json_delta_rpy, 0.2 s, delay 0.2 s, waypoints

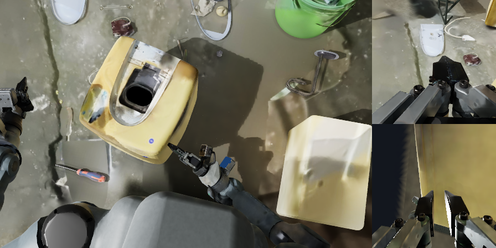R 265 109 279, 32 83 45, 16 42 -89, 14. L 337 568 433, 88 24 -42, 26 -97 0, 0. Camera 104 17 1443, 20 5 -98, 23 -97 0

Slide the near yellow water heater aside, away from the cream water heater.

{"right": {"position": {"x": -2.9, "y": 16.0, "z": 10.8}, "rotation": {"roll": 1.0, "pitch": -0.5, "yaw": 0.3}, "grip": 0.15}, "left": {"position": {"x": -0.2, "y": -0.2, "z": -0.1}, "rotation": {"roll": -0.3, "pitch": 0.4, "yaw": 0.3}}}
